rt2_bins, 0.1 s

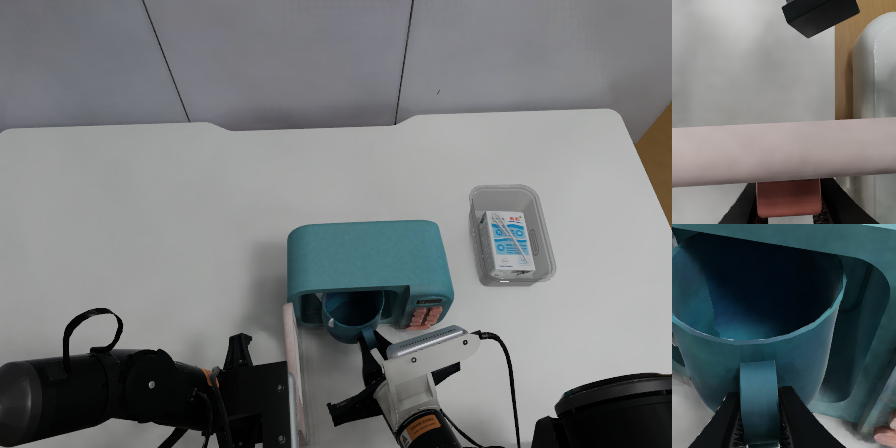R 180 -86 102, 84 29 -46, 32 -95 -1, 13. L 101 33 98, -3 -49 -87, -100 -4 6, 19. Camera 11 -30 720, 49 -3 -87, -6 -100 0

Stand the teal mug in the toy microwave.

0 134 129 128 128 128 127 255 128 128 128 128 128 128 211
